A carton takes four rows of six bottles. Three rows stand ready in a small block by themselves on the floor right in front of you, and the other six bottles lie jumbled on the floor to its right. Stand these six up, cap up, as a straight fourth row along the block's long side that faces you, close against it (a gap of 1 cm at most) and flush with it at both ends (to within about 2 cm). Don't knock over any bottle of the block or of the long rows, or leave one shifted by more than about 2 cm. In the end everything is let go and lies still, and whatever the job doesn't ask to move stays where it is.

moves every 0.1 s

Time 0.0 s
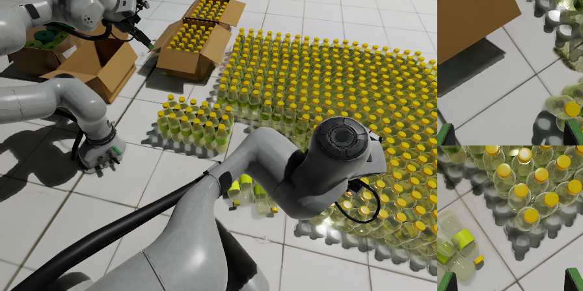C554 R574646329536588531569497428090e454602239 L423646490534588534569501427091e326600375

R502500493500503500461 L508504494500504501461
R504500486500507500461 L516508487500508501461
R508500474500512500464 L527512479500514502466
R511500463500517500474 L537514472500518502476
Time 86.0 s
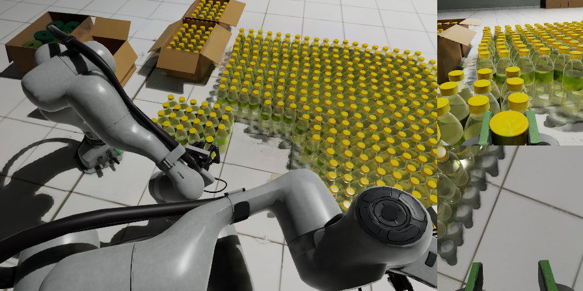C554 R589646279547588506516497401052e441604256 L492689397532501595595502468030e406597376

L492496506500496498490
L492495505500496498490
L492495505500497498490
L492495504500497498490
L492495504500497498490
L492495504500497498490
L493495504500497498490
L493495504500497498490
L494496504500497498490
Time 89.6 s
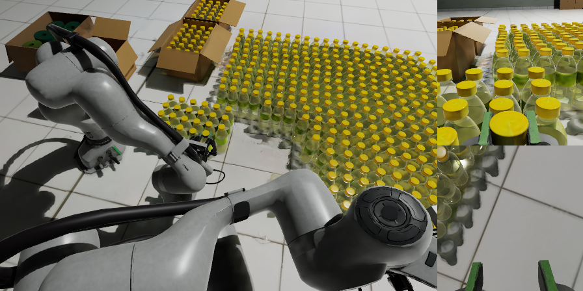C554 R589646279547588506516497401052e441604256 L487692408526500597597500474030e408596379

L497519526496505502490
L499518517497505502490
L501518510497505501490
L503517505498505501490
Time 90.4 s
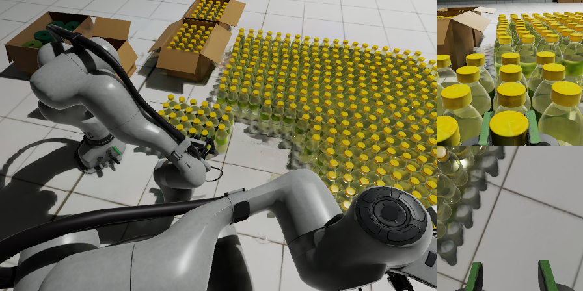C554 R589646279547588506516497401052e441604256 L486700414527503596596500473030e409597379

L503510501499504501522
L503510501499504501522
L503510501499504501513
L502510500499504501500
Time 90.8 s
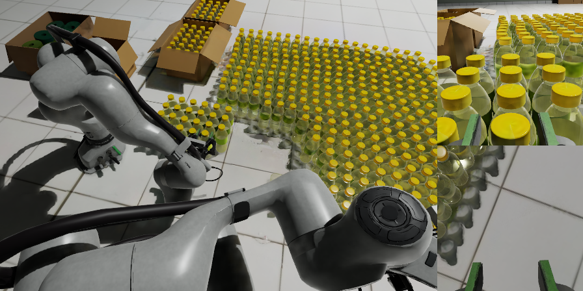C554 R589646279547588506516497401052e441604256 L486699415527503596596500473052e409597379

L502511499499504502500
L502511499499504502500
L502511500499504502500
L502511500499504502500
L502510500499504502500
L502510499499504502500
L502510500499504502500
L501500497499504502500
L500489495499504502500
L499477504498504502500
Re502500494 L498466513497504502500
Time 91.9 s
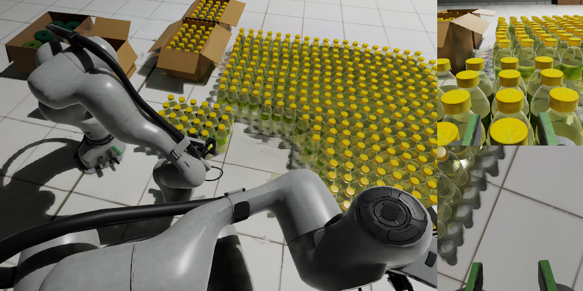C554 R589646279547588506516497401052e441604256 L486697414527503596596499473052e407595380

Re502501494 L497462521497505503500
R499505505500497501500 L495463531493507505500
R497510510499495502500 L492467536489509507500
R495513513499493503500 L491475537486511509500
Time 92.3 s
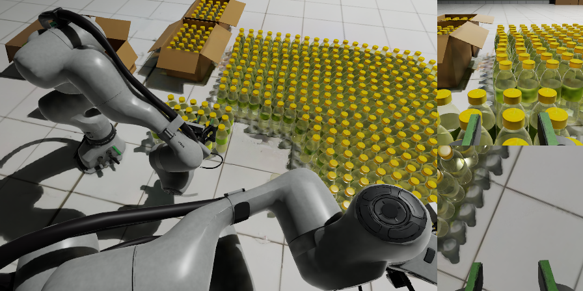C554 R588646281546589507519498402052e442604254 L486684422529505596596498471052e400586390

R494518523499489505500 L488481539483512510500
R493523532498485506500 L486485539481512511500
R493524537498482507500 L484488536481513511500
R494524542498481507500 L482490533481513510500
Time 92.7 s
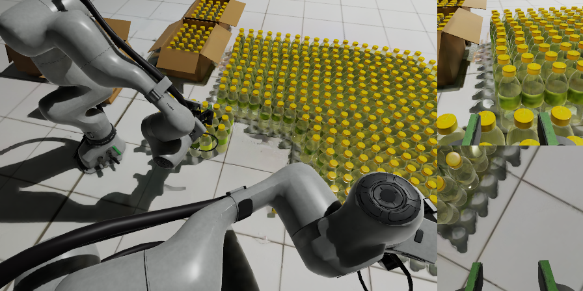C554 R587651291540591510531497405052e446602249 L484677434534520592594500466052e387577409

R494523544498480507500 L481491531481514510500
R494522543498480507500 L480493528482514510500
R494521543498480507500 L478494526482514510500
R494520544498480507500 L476494525483514510500
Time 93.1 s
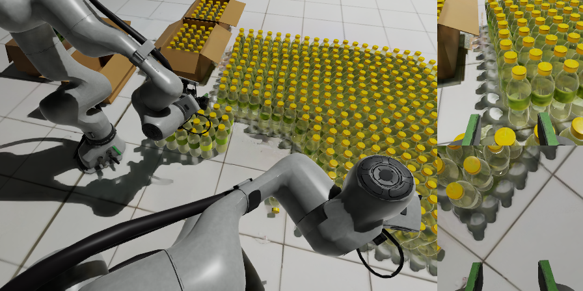C554 R584658303531594514548497412052e455597245 L480672446537535586592501460052e370574427

R495518542498481506500 L477495522483515510500
R494519542497480506500 L475495520483515509500
R493520542497480506500 L474495519483516509500
R493521540497481505500 L474495516484516508500
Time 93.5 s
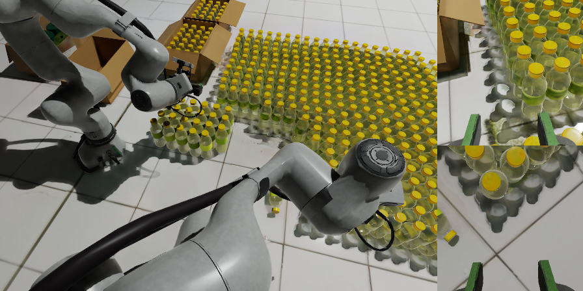C554 R580664315521597515563498422052e464592243 L474668456538549578589503455052e350579443

R491524539497481505500 L472494515483516509500
R489526537496480504500 L471493513483516508500
R488527535497481504500 L471494511483516508500
R486529532497481503500 L469494509483516508500e422563520
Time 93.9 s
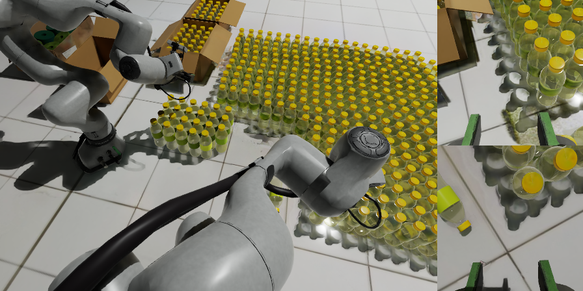C554 R575671326513598513576499435052e474586244 L465664465538562568586504448052e329591452

R484532530496481503500 L467494507483517509500e428566513
R483533527496481503500 L469494506483517508500
R481537524496481503500 L469492506483517508500
R479541521497481503500 L468492506484517508500
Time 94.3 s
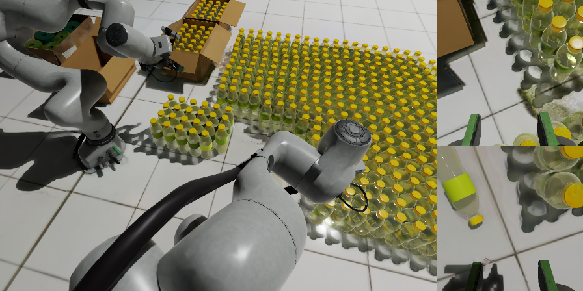C554 R570680333507599509587499450052e482582248 L454661472536576554580504441052e312607453

R479542518497481503500 L468491507485516508500
R478543514497481503500 L467488509487515507500
R478544512497481502500 L467486511488514507500
R479544511497481502500 L468486512489513506500
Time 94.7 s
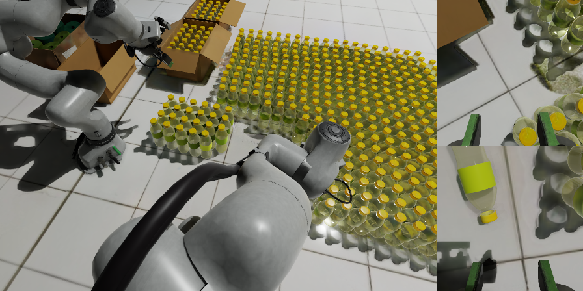C554 R563692337502600503594500466052e489579253 L442657478533585542575504434052e301620452

R481546508497483501500 L469485513492511504500
R483547506498486501500 L470484515494509501500e481528483
R485546504498488500500 L473485514496507500500e482522477
R490535502499491500500 L481489509498506499500
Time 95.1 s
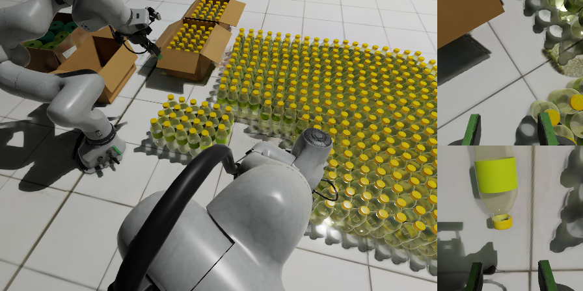C554 R558704339499600499598501479052e495576260 L431653484532588535572502431052e296628448

R493531501500494499500 L484489508500505499500
R496526501502496499500 L489489506500505499500
R497524501502497499500 L492489505500505499500e495502485
R497522500502498499500 L494490505500505499500e496498484
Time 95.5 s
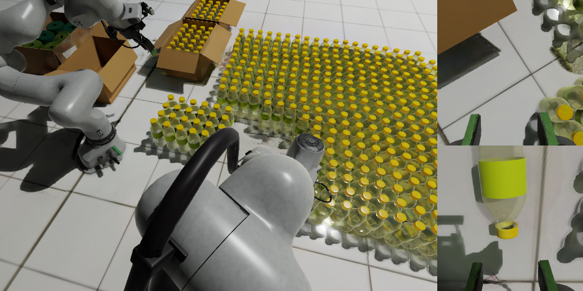C554 R556711339499600498598501481052e499574266 L426650487532588534572501430052e293631442

R497519500502498499500 L495491505500505499500
R497516500503498499500 L497492504501505499500
R497512500503498499500 L502494502501505499500
R497510500503499499500 L504494501500505499500e500492489
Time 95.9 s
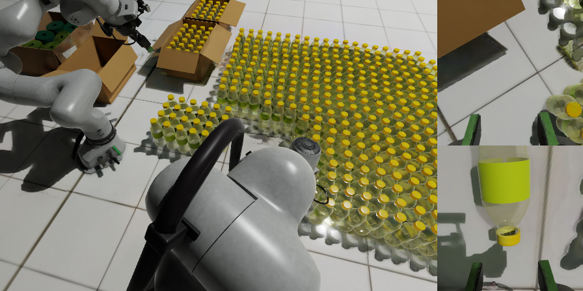C554 R556715339499600497598500482052e501574270 L422649489531588534572502430052e292631438

R498510499503499499500 L505493500500505499500e501490489
R498511499503499499500 L504492502500504499500
R498512499503499499500 L504492504501504499500
R498510499503499499500 L507494504501504499500
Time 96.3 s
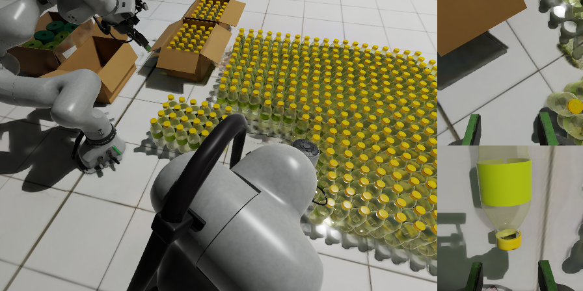C554 R556717339499600497598500482052e502574272 L420647490532589534571501430052e291631436

R498507499503499499500 L509496502501504499500e502489493
R498504499503499499500 L511497500501504499500e503489495
R498503500503499499500 L511497499501504499500
R498502500503499499500 L512497500501504499500
